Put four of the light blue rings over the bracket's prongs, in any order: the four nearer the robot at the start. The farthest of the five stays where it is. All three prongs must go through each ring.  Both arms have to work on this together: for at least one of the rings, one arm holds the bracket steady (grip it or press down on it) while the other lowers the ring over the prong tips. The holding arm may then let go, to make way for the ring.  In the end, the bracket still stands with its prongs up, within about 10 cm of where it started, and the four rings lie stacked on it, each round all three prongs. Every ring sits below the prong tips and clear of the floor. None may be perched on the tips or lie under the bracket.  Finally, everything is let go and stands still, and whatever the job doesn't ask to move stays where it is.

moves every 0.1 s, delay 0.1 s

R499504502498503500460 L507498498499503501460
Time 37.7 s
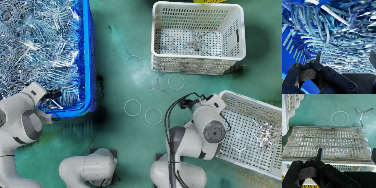C577 R563735296503588547400501504088e539688149 L393734307504588547400502505088e433680164

R497509504496506500460 L514496497498506501460
R495516507493510501460 L528493493495512503460
R494522510490514501465 L540489490494518504460
R496519509491513501475 L538486491495517503460
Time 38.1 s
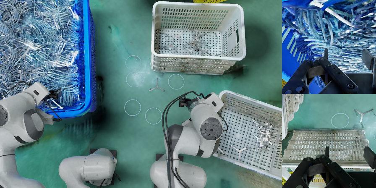C577 R561739297505590542401500511055e538685151 L398734306505590543401500513054e432680164

R498520512489515501485 L540483490495518503464
R498520514489516502495 L542482488494519504474
R498515513490515502500 L537484489495517503484
R497518514489516503500 L540483489495519504494
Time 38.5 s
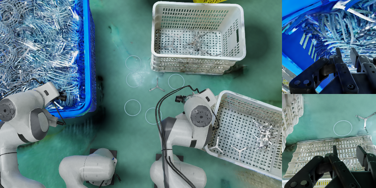C577 R559746300509594533403501524040e536679159 L409731304508593536404497529018e430682163

R496520514488517504500 L543484488495521505500
R497516512489515504500 L537486490496518504500
R495518513488516505500 L540487489496519504500
R494520514487518506500 L543489487495521504500
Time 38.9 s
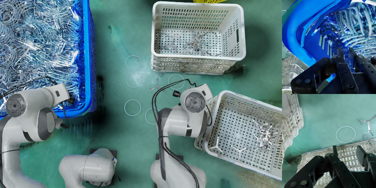C577 R557753303510597522407501538040e535672170 L419729301508595530411493546018e427682162

R495515512490515505500 L535491489496517503500
R494518513489516506500 L539493488496519503500
R493521514488518507500 L541495487496522504500
R494515511490515506500 L534495488496518503500
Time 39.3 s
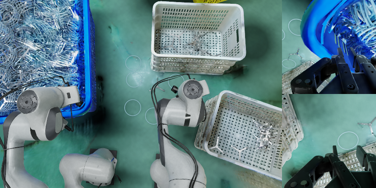C577 R555760305507599512414500551040e535667182 L430729299509596525422491561018e424683163

R493518513489516507500 L537498488496519503500
R492521514489518508500 L539501487496522504500
R494515512491514506500 L531501489497518503500
R493518513490515507500 L535506488497519503500
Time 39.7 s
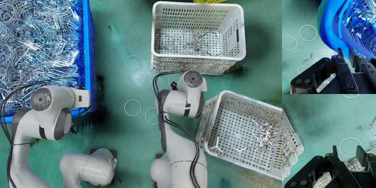C577 R553766308502600502423500563040e537664193 L440730296509598520435490575018e421683164

R492520514490517509500 L537512487496521503500
R493515512492515508500 L531511488496517503500
R493517513491515509500 L533516488496519503500
R492519514491517510500 L535520488495521503500
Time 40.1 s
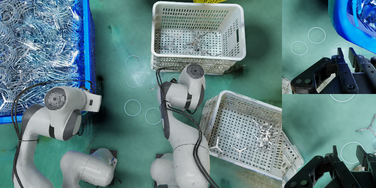C577 R551773311495600495432500573040e539662203 L449733294508598517449490585018e417682166

R492515512492514508500 L530518489496518502500
R492517513492515509500 L531523490496519502500
R491518513492516510500 L532527490496520503500
R492515512493515509500 L530525492497518502500
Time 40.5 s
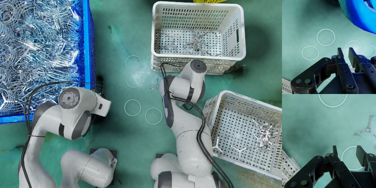C577 R549779314487599491442500581040e541662212 L456739291507599511463492593018e414681169

R493516512493515510500 L531529493497518502500
R493517513494516510500 L531532494497519501500
R494516513494515510500 L530533494497518501500
R495517515495516511500 L530536494496519501500
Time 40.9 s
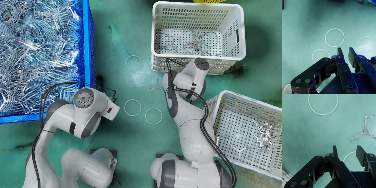C577 R546785316476596487455500589040e544663221 L464749288506600506483495598018e412679174

R495518516495516511500 L530538494496519502500
R495518516496516511500 L530537494496519502500
R495519517497516510500 L531539493496519502500
R495520518498517510500 L531540493496520502500
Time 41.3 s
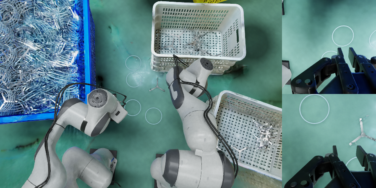C577 R544790318465593487466501594040e547664227 L471759286504600502498498600018e412676179

R495519518498516510500 L530539493496519502500
R496520517498517510500 L530539493497519502500
R496520517498517510500 L531539493497519502500
R497520517499516510500 L531538493497519502500
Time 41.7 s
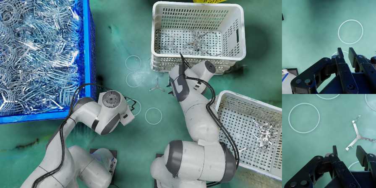C577 R541798322453588491483501598040e550666235 L479772284501600498519502598018e414670189

R497521516500516510500 L532539493498520502500
R497522515500516511500 L533540493499520501500
R498521514501515510500 L532539493499519501500
R499521512501514510500 L533539492499519501500
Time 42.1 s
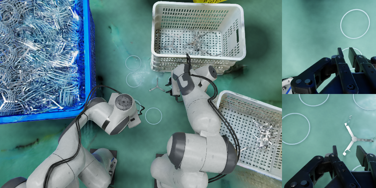C577 R539803324444583497496501600040e552669240 L486781282499600497535503594018e418667198

R499520510502513509500 L534539492500520500500
R499518509502512508500 L533537492500519500500
R501512507502508505500 L534538492500520500500
R502507504502505503500 L534538491500520499500
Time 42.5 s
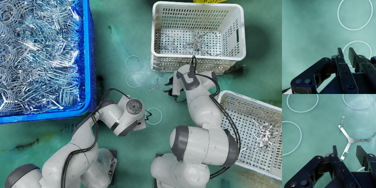C577 R537810327437577505510502599040e555671245 L496794279498600498553502585018e428663209

R502501503502503501500 L534538492500519499500
R502498504502502500500 L530541493500517499500
R503498504 L527543494500515499500
R502498503 L524542495500513499500
